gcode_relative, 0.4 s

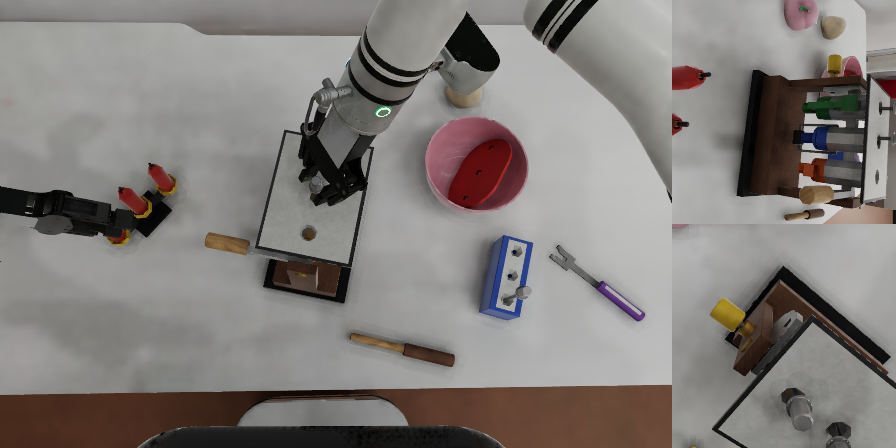R 350 7 229, -18 30 -94, -86 -51 0, 26. L 305 225 228, -2 -84 -54, -1 -54 84, 39. Camera 149 3 782, 27 -3 -96, -1 -100 3

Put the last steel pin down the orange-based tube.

T1 G91 G1 X-11.1 Y-32.7 Z17.1 A0.0 B0.0 C0.0 S26.5
T2 G91 G1 X0.0 Y0.0 Z0.0 A0.0 B0.0 C0.0 S37.7
